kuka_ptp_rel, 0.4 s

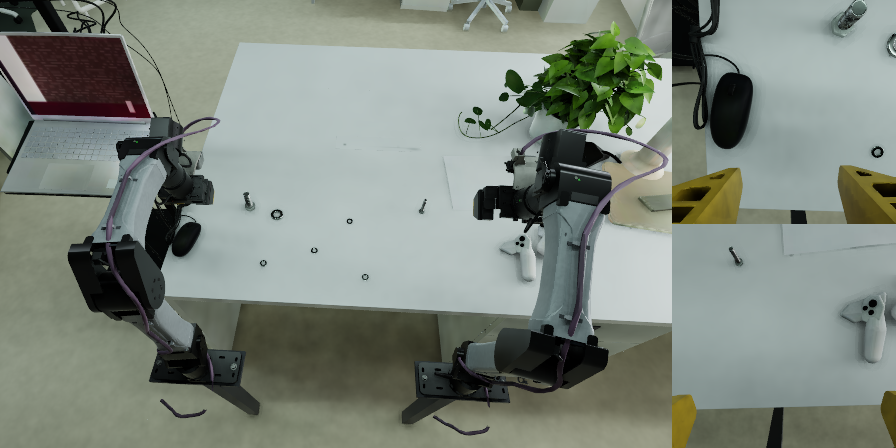R joints -12 77 97 -82 -5 -10, 279 -354 315, 47 -1 -88, -1 -100 1, 94. L joints 7 92 89 -70 1 4, 343 348 211, 29 2 -96, 5 -100 -1, 50. Camera -186 -18 935, 55 2 -83, 5 -100 1

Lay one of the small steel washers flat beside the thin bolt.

R: GRIP(94.4)
L: PTP_REL {A1 1.38, A2 -3.03, A3 -1.86, A4 -0.46, A5 -0.40, A6 -1.09}
L: GRIP(50.6)
